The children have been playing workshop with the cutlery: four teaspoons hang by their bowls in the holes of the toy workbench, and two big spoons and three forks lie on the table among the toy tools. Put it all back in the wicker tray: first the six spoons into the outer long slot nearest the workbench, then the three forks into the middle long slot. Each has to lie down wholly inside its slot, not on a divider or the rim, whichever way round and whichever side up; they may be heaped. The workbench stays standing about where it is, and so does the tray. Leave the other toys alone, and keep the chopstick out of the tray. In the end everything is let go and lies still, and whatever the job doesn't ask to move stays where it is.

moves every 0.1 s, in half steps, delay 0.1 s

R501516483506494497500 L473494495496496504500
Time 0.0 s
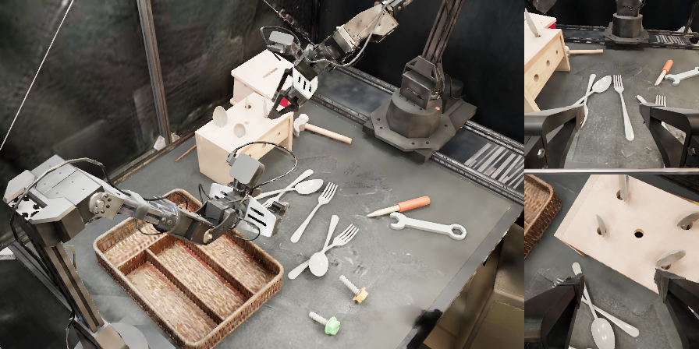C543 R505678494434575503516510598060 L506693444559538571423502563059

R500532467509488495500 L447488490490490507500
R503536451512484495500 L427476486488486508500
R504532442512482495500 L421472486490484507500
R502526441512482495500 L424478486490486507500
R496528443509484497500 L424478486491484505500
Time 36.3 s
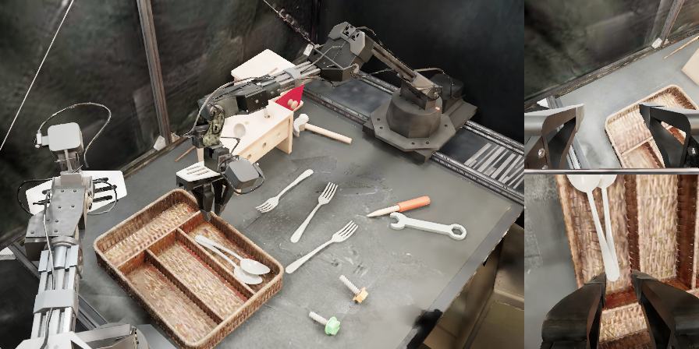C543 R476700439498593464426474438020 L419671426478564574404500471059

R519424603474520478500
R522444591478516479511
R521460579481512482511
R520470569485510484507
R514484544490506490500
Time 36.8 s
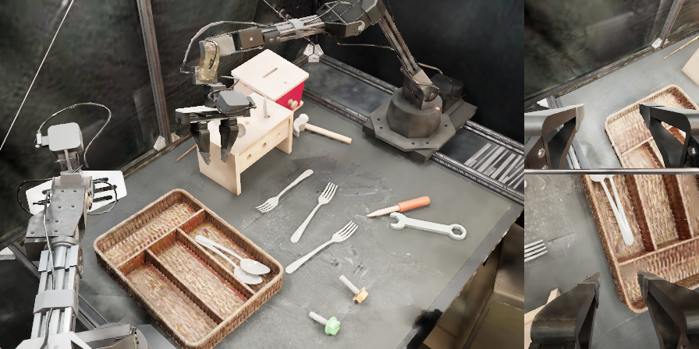C543 R478684459504585448415476454030 L419671426478564574404500471059

R515490546489506488500
R516488556488506487500
R519484570486508485500
R509490554490508490500
R512492554490506490500
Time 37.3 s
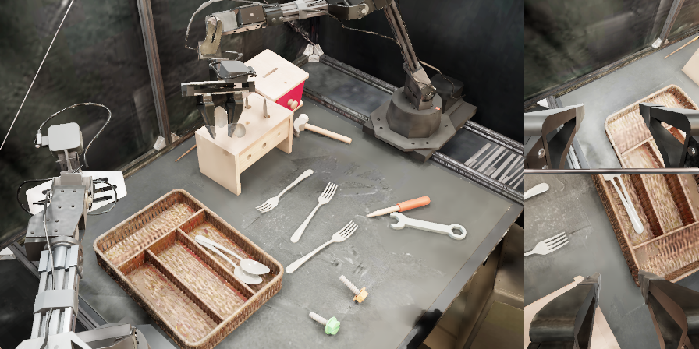C543 R481678473506580440410478461031 L419671426478564574404500471059

R518494557488506487500
R520490569485508484500
R511498556489508488500
R511498556489506488500
R516498556488506487500
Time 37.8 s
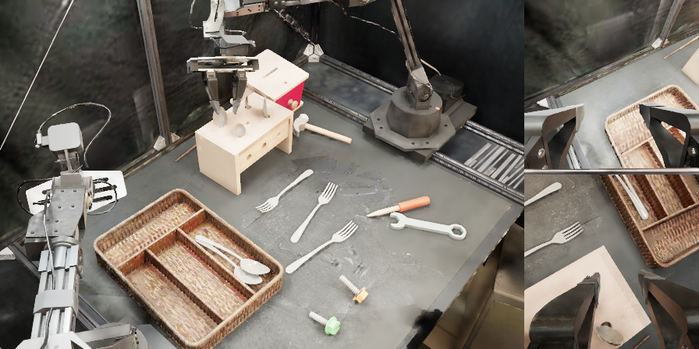C543 R483674486507574434407481468031 L419671426478564574404500471059

R519496570485508484500
R511502556489508488500
R512504557488508487500
R516504559485508484500
R519502573481510482500
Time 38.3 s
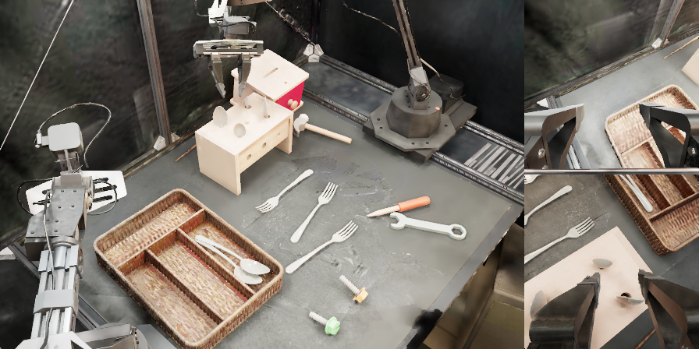C543 R486671499509568427404486475031 L419671426478564574404500471059

R512506557488508487500
R512510554485508487500
R515512552482508484500
R516516559481510482500
R511520550484510482500
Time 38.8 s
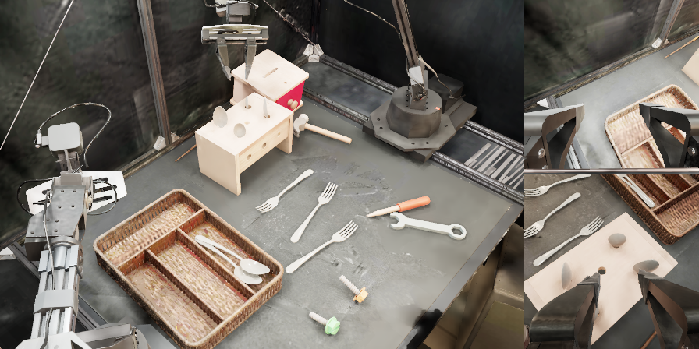C543 R489669513508559420402491484031 L419671426478564574404500471059

R509532533486504485500
R506542519489502488500
R507546513492500488500
R507542513493502490500
R505540512493502490500
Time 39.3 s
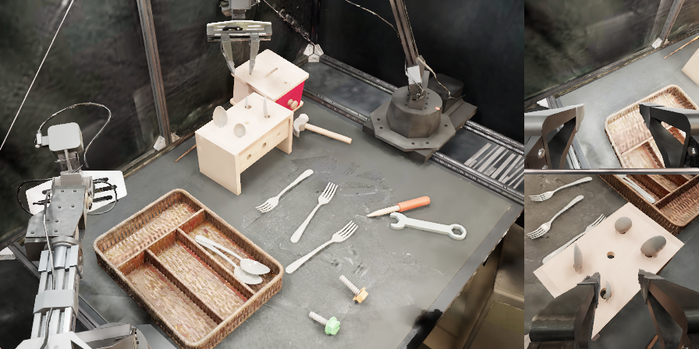C543 R491672520507554416401495488031 L419671426478564574404500471059

R504538510495502491500
R503538509493500493500
R504538510493500493500
R504536510495500491500
R503530506495502491500
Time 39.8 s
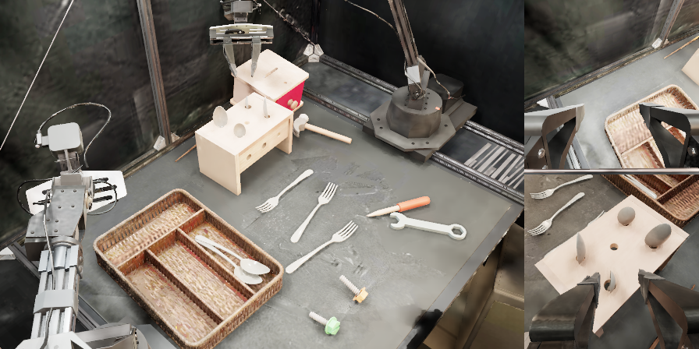C543 R491675522507552415401496489031 L419671426478564574404500471059

R501526501495500491500
R501524499496500493500
R501522499496498493500
R501522499496498493500
R500522500496500493500
R499516499
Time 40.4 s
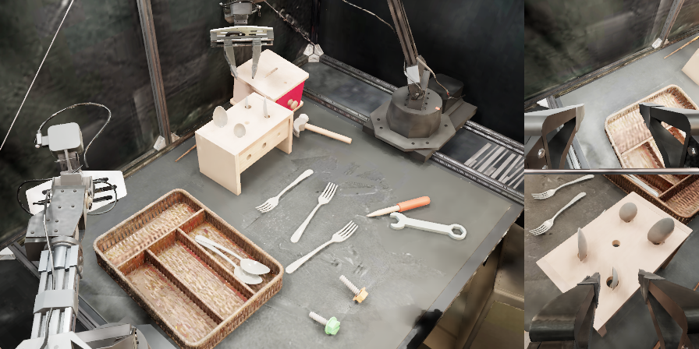C543 R492677522508551414401498490031 L419671426478564574404500471059

R500510500
R500506500
hold
hold
hold
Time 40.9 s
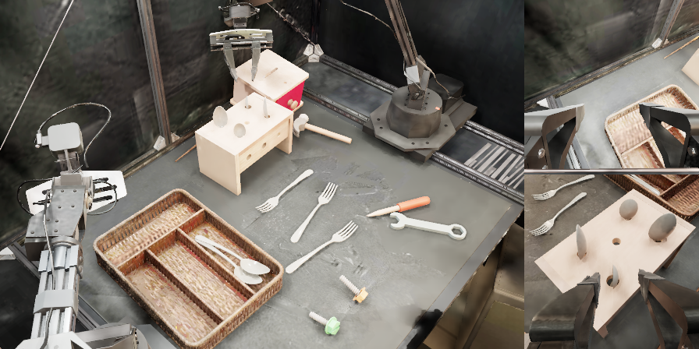C543 R492678523508550414400500490031 L419671426478564574404500471059

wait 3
R503522486
R505544473
R504550463
R504550461
R503538465
R503528470
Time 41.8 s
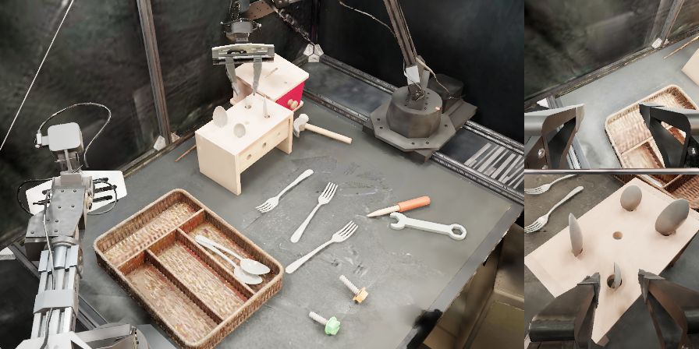C543 R492687519507550414400500491031 L419671426478564574404500471059

R501518480
R501510483
R500504489
R500502489
R502500490
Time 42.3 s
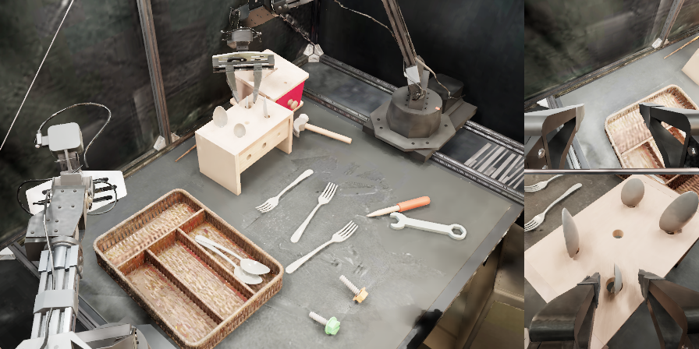C543 R492690517507550414400500492031 L419671426478564574404500471059

R502500490
R503500489500496500468
R502500490500496500468
R502500496500498500482
R501500499500498500494
R501500499500498500494
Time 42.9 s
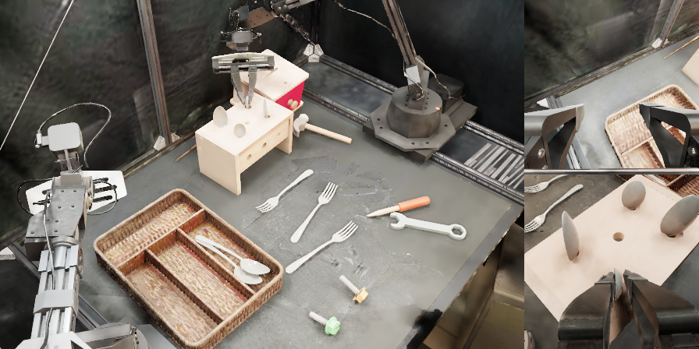C543 R493690516508550414400500491006 L419671426478564574404500471059

R501500499500498500494
R501490499
R501482499
R499462499
R496444498
R494428500
R493420504503502506494
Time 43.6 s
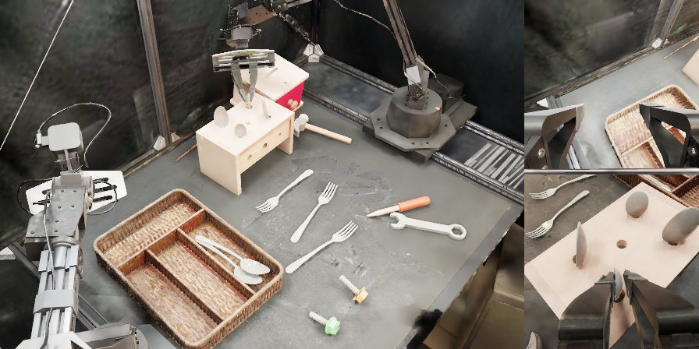C543 R494686515511549414401502488006 L419671426478564574404500471059

R493418504503504506494
R493416504501504507494
R493416504500502506494
R493414504500502506494
R493412504501502507494
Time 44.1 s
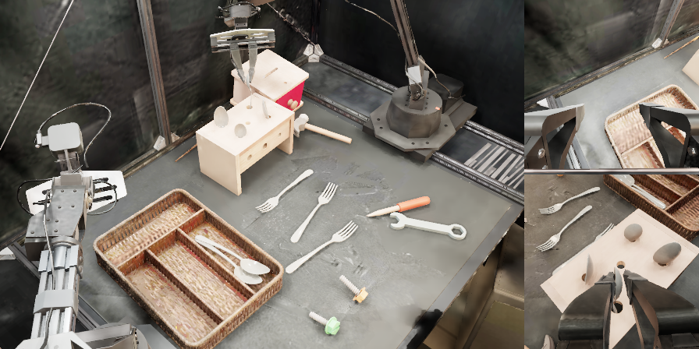C543 R493673515511550414401503489006 L419671426478564574404500471059

R496406504501502507494
R496430504501504507494
R496456504501504507494
R496474504501504507494
R496478504500502506494
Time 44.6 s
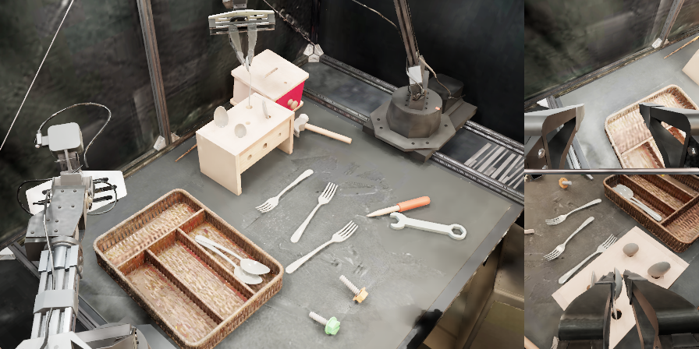C543 R493662515511550414401502488006 L419671426478564574404500471059

R496478504500502506494
R496480504501504504494
R497484503
R496490504
R497496503
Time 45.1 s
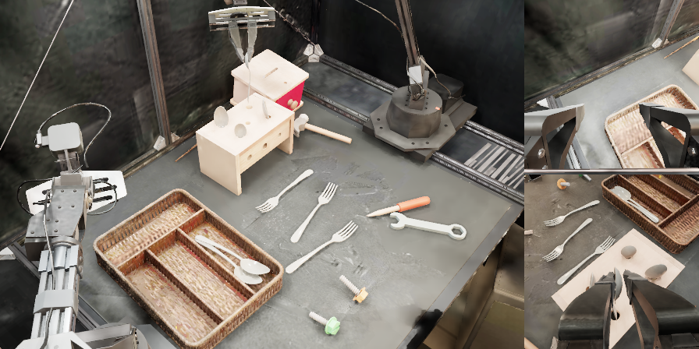C543 R493660515510550414401501489006 L419671426478564574404500471059

hold
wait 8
R500476494510496507494
R499450490519494515494
R498436466529490522494
R499436441533488524494
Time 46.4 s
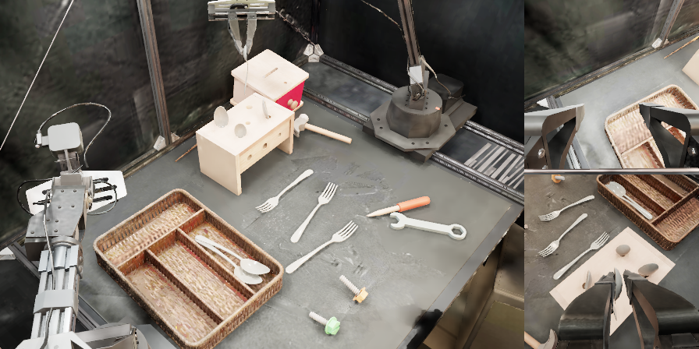C543 R492655516506556418401496489006 L419671426478564574404500471059

R497456421535488523494
R495470412532490522494
R494486426526492517494
R494494426523492516494
R494502423522494515494
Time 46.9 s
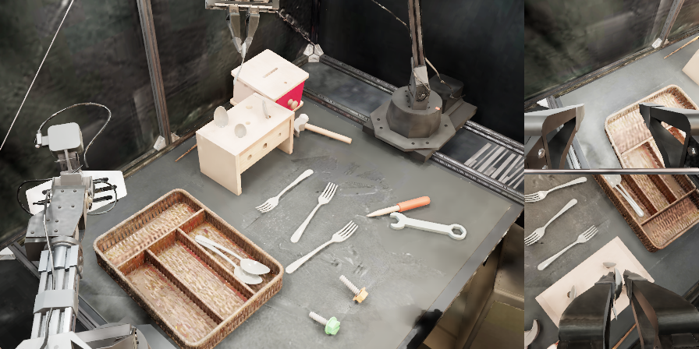C543 R492646500501574433403484480006 L419671426478564574404500471059

R492504415523492516494
R493510411523492516494
R493516411522492515494
R492522412522494515494
R494518440515496510494
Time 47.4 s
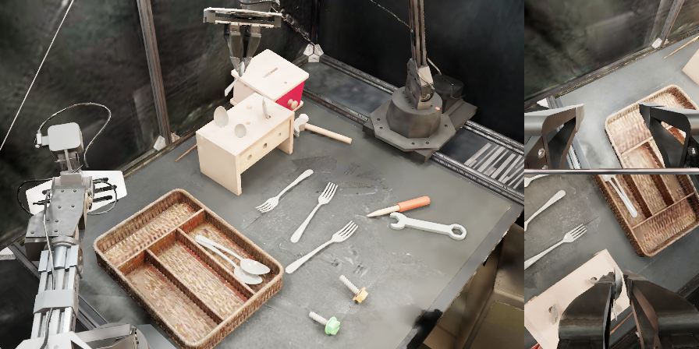C543 R491648483495584446407477473006 L419671426478564574404500471059

R492524442514496509494
R490534439517496509494
R489540420518494511494
R495534436514494506494
R495534439514494506494
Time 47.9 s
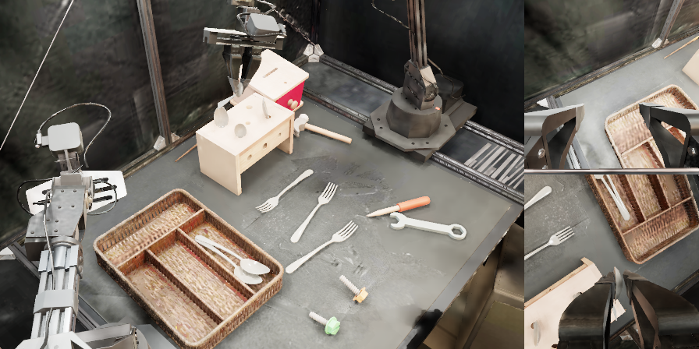C543 R490651470489588455409472468006 L419671426478564574404500471059

R490544439517496509494
R489552423519494512494
R495538439514494509494
R497542440512494508494
R491548440515496510494
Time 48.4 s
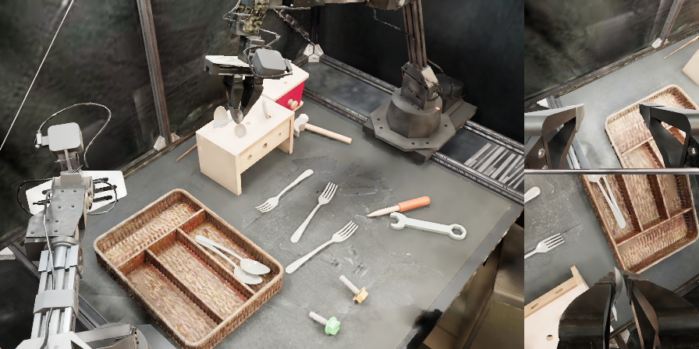C543 R489658458484592463412470462006 L419671426478564574404500471059

R491558429518496511494
R498542442512494508494
R498544445514494509494
R492552445515496510494
R491566435519496512494
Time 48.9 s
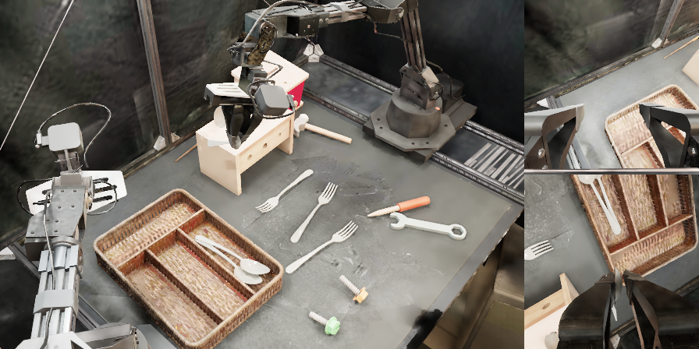C543 R488666448479594472415468458006 L419671426478564574404500471059

R498572428519492512494
R500572432519492512494
R498572436518492513494
R495576442518494513494
R498578445518494513494
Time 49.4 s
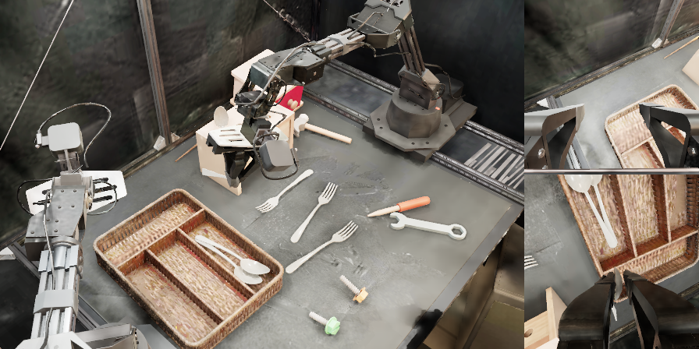C543 R487681436472595483419468451006 L419671426478564574404500471059

R498578448519494515494
R499580452518492513494
R500582456518492513494
R499582460518492513494
R501554472512494510494
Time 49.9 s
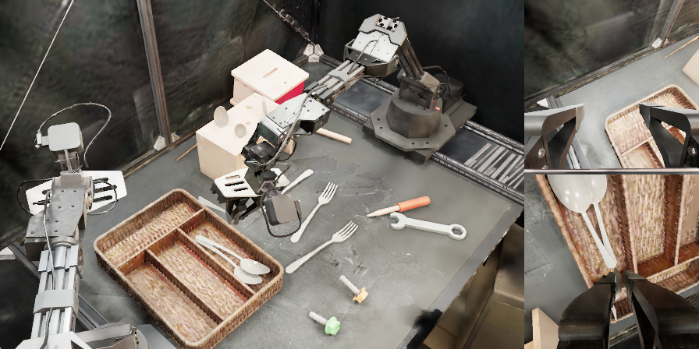C543 R486697427465593494423468445006 L419671426478564574404500471059

R501552477512494510494
R499552482511494512494
R499560482512494510494
R503554483511494509494
R509542486510496505494
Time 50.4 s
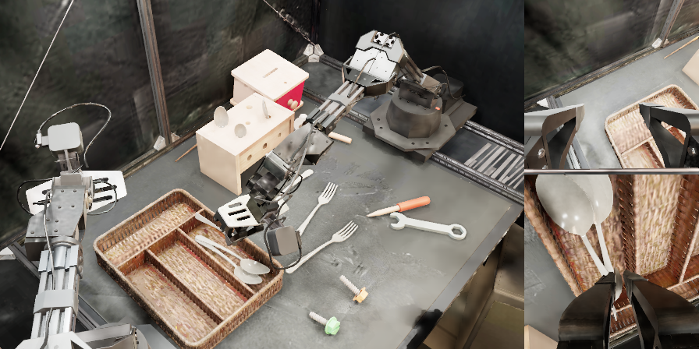C543 R485708424459591500426467441006 L419671426478564574404500471059

R506534489507496505494
R507532490507494505494
R506528492507494505494
R509530492507496505494
R510532493508496503494
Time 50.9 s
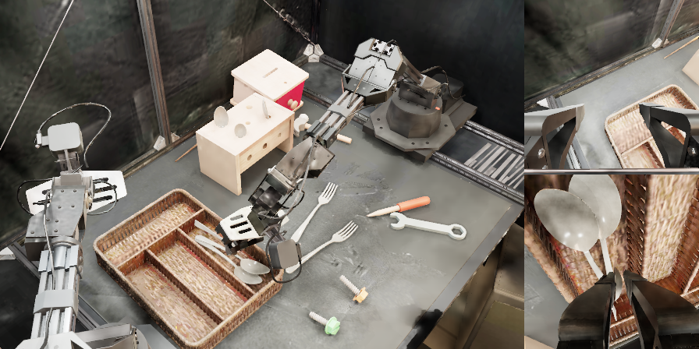C543 R484714424456590503428467439006 L419671426478564574404500471059

R512530492508494503494
R510528493508494503494
R510524493506496503494
R510520493504496502494
R510516493
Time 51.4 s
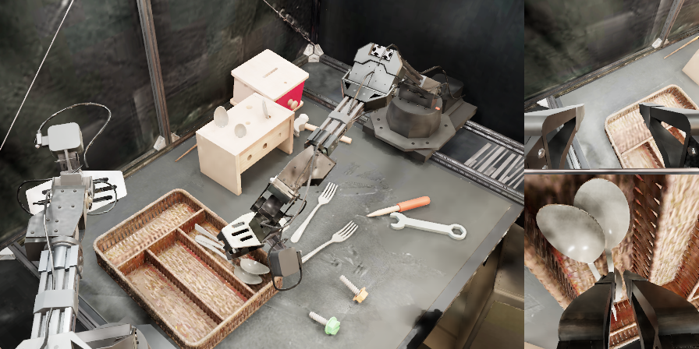C543 R484717423455589504428467438006 L419671426478564574404500471059

R510512493504496502494
R512512495
R512514495504496502494
R509512495504496502494
R509510495
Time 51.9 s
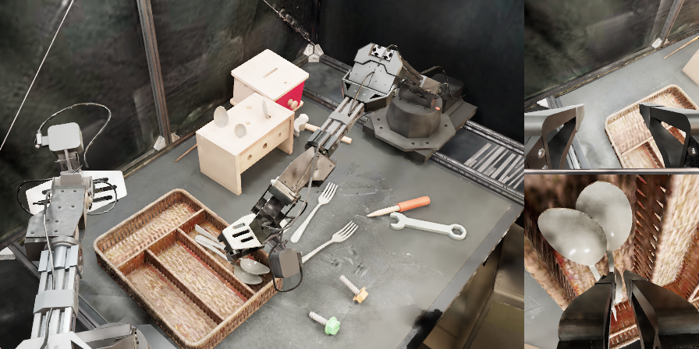C543 R485718423455589505429467438006 L419671426478564574404500471059

R506504497
hold
hold
hold
hold
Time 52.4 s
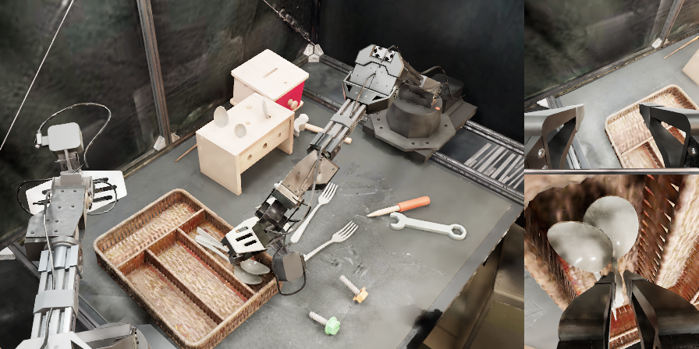C543 R486719423454589505430468437006 L419671426478564574404500471059

R500500500500500500514
R500500500501500499509
R499498501500500500506
hold
R497494497
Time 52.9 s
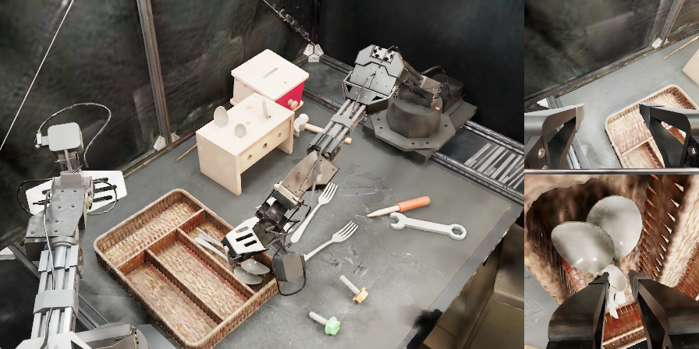C543 R486719423455589506430468437015 L419671426478564574404500471059

hold
R497470500
R499442499
R499414501488502492500
R498394507474506486500
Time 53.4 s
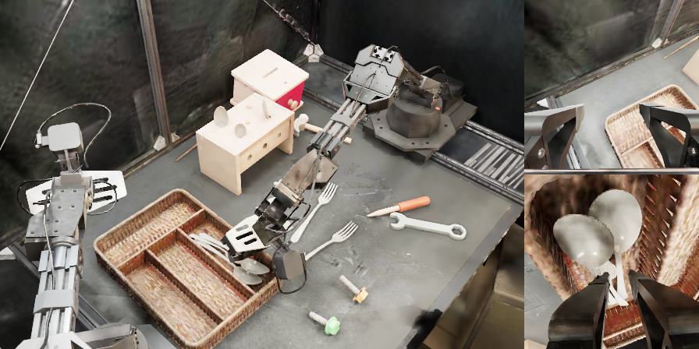C543 R487717423457590506429470436015 L419671426478564574404500471059

R498388524463508480500
R495394548460512477500
R502408572461512476500
R508418582463512475500
R511432582465510477519
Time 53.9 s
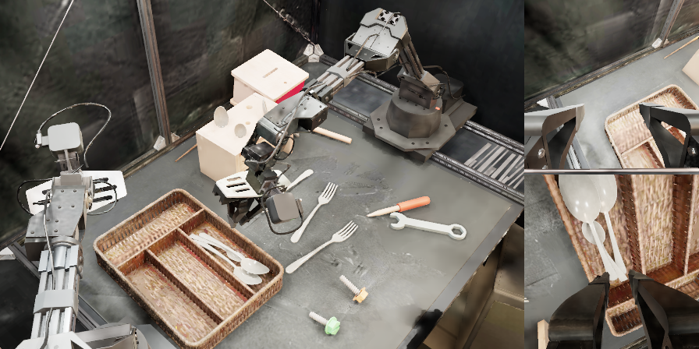C543 R488697430472595485421468448015 L419671426478564574404500471059

R513446578468508480519
R514456574472508482511
R514460574474508483500
R516464576475506482500
R516468578475506482500
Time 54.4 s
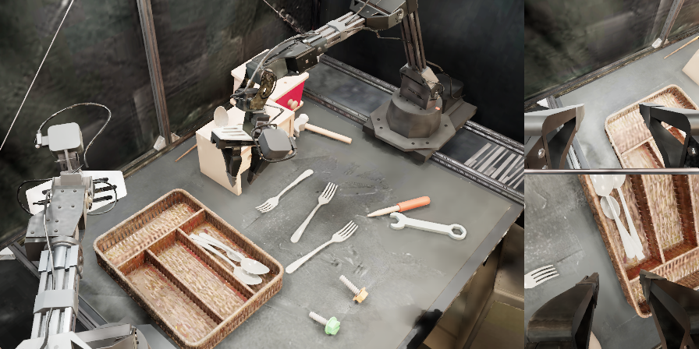C543 R491686446484593467414470458033 L419671426478564574404500471059

R509478557483506488500
R509482557483506488500
R516482561481506485500
R518480576478506482500
R509486560484508485500
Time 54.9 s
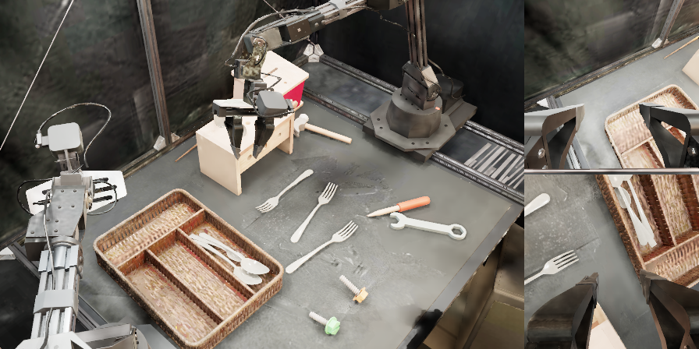C543 R493681460492589454410473465033 L419671426478564574404500471059

R511488558482506487500
R516488561481504485500
R518484576478506482500
R511490558484506485500
R512492557482506487500
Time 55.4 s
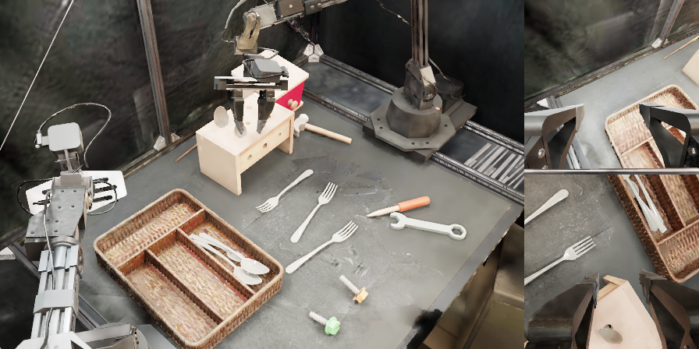C543 R495677475498582443407478471033 L419671426478564574404500471059

R518492560478504485500
R518490579474506481500
R510494561481506485500
R512496557479506484500
R518496557475504482500
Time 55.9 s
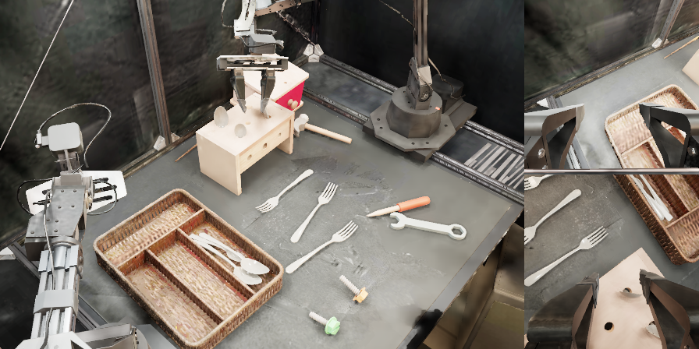C543 R497675488503574433404484477033 L419671426478564574404500471059

R516496567477506481500
R513504573474508478500
R515508563473506476500
R514510556472506479500
R510510534481504485500
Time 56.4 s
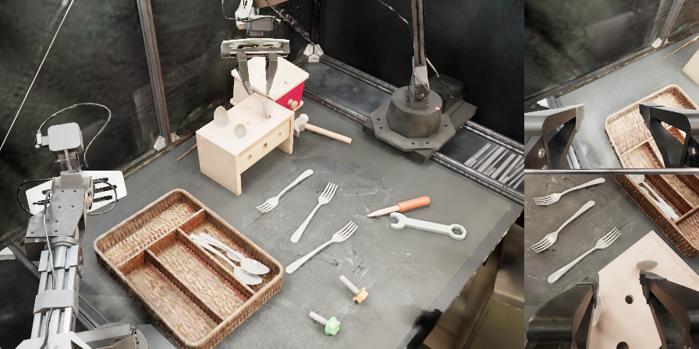C543 R500672502509561421402492483033 L419671426478564574404500471059

R509514527486502488500
R510518523489502491500
R508520526489502491500
R506518524490502493500
R508516520492502491500
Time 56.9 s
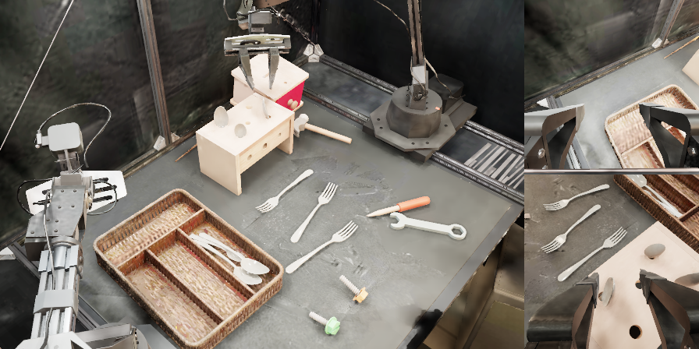C543 R502674508510555417401496485033 L419671426478564574404500471059

R508516517492502491500
R505516517492502491500
R505516517490502493500
R505514514492502494500
R504512510493502495500
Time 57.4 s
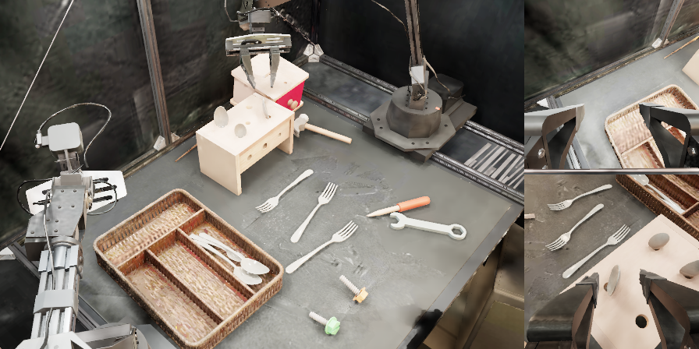C543 R503675511511552416401498486033 L419671426478564574404500471059

R504512504495500494500
R503510503496500496500
R501510501496500496500
R501508501496500496500
R501508501496500496500
R501506501
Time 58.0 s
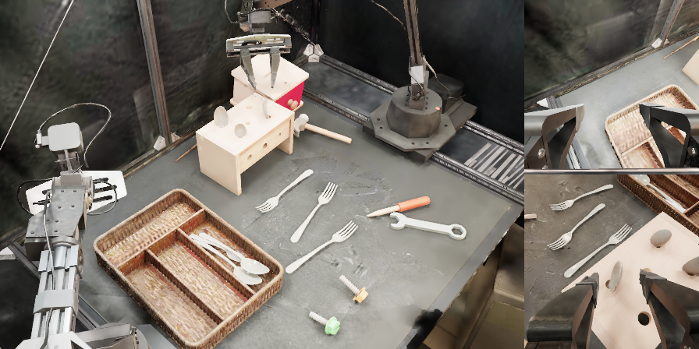C543 R503676512512551415401499485033 L419671426478564574404500471059

hold
hold
hold
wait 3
R502522490
R504544477500502500500
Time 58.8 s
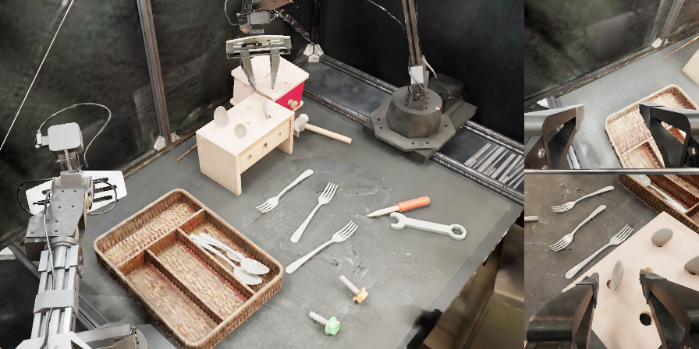C543 R503677512512550414401500486033 L419671426478564574404500471059

R504552469
R506548465
R504538466
R504528475
R502518482
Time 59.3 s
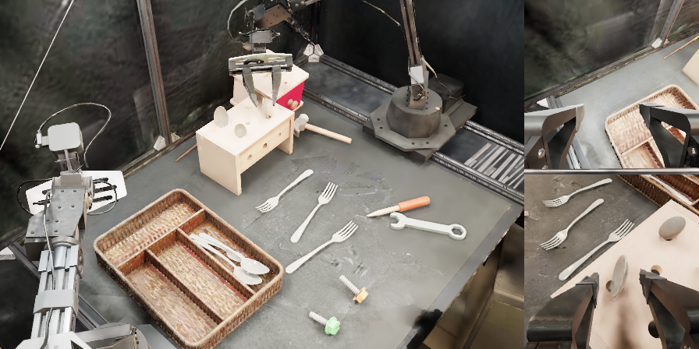C543 R504686508511550414401500488033 L419671426478564574404500471059

R503512486
R502504487
R502502490
R502500490
R500502492
R502500490500498500466
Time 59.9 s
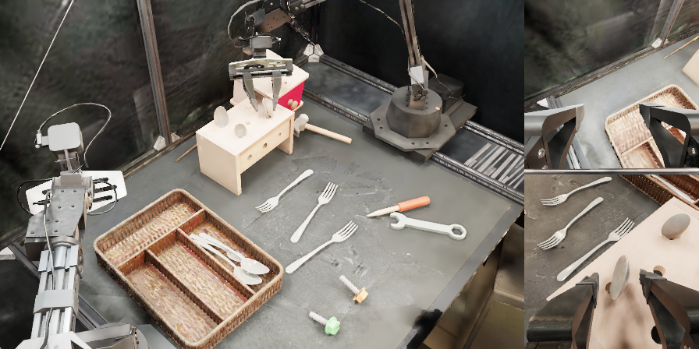C543 R504688506511550414401500488033 L419671426478564574404500471059

R502500493500498500466
R502500496500498500480
R500500500500498500493
R501502499500498500493
R501500499500500500493
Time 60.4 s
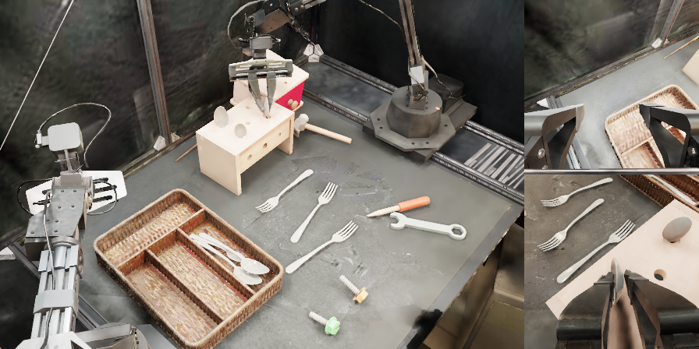C543 R504688506511550414401500487008 L419671426478564574404500471059

R499490499
R500484500
R500464500
R499448501
R494432500
R491428503
R491426503
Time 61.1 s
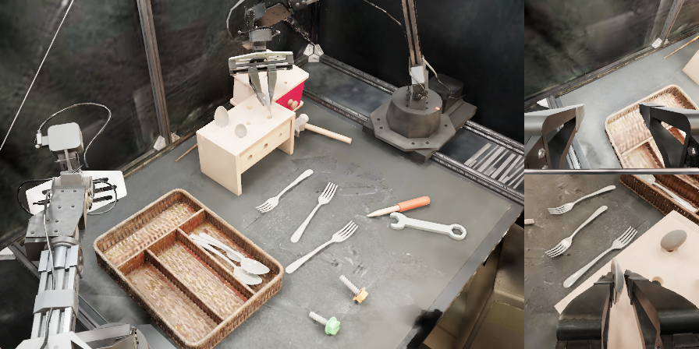C543 R505682505513549414401502486008 L419671426478564574404500471059

R493426504
R491422503500500506493
R493420504500502506493
R494418503500502506493
R494416503500502506493
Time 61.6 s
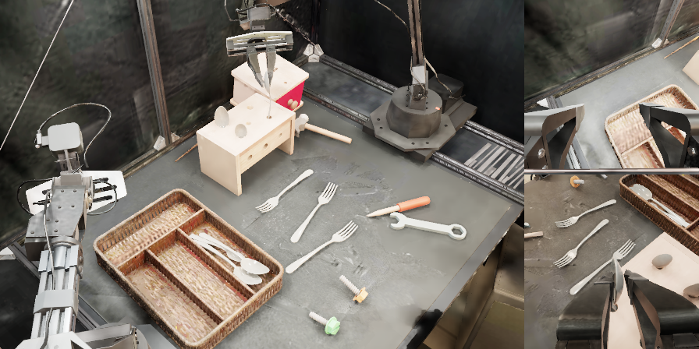C543 R504669506514549414401502486008 L419671426478564574404500471059

R494438503501502507493
R496460501501502507493
R496478501
R496482501
R496480501
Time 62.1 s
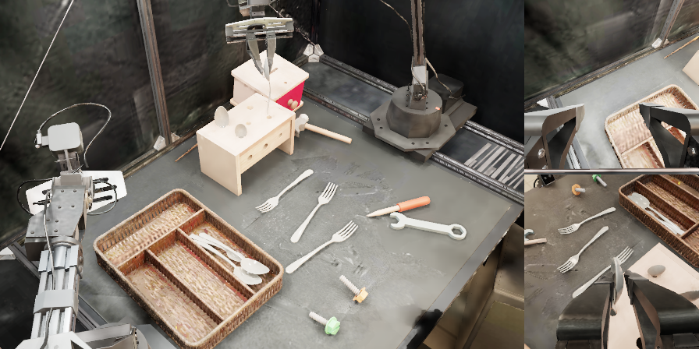C543 R504662506513550414401502486008 L419671426478564574404500471059

R496482501
R497486503
R499492501
R499496501
hold
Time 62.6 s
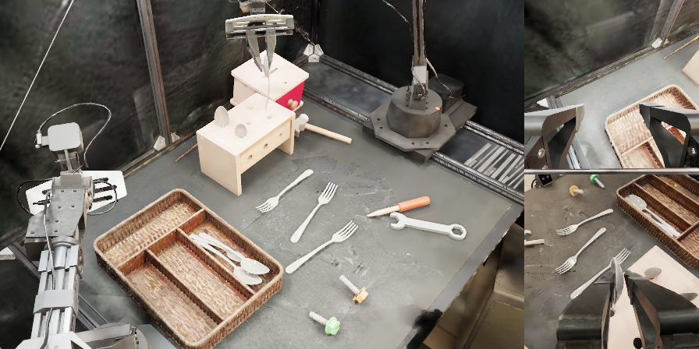C543 R503660506512550414401500486008 L419671426478564574404500471059

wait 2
R497476494510498507493
R496452490519496515493
R495444469527494524493
R492448450532492525493
R487466433533492527493
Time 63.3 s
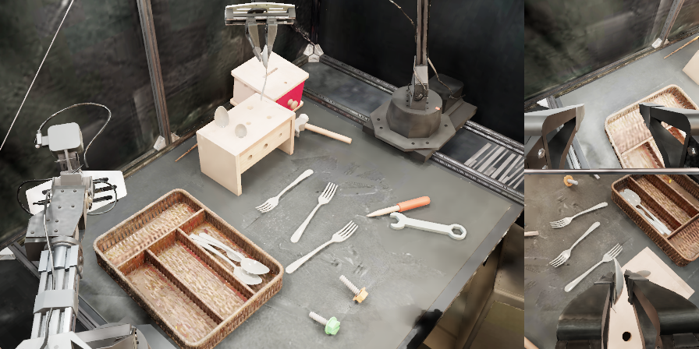C543 R502652503507560421401492485008 L419671426478564574404500471059

R484482422533492524493
R487494439525496518493
R487506439521496516493
R483516437521498516493
R480518429522496518493
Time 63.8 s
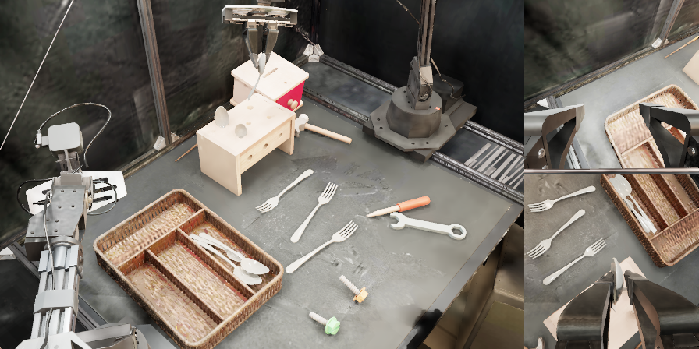C543 R500649489500575434404481478008 L419671426478564574404500471059

R483522420522494518493
R479530421523496516493
R477540423522498515493
R477548426521498514493
R477550426521496514493
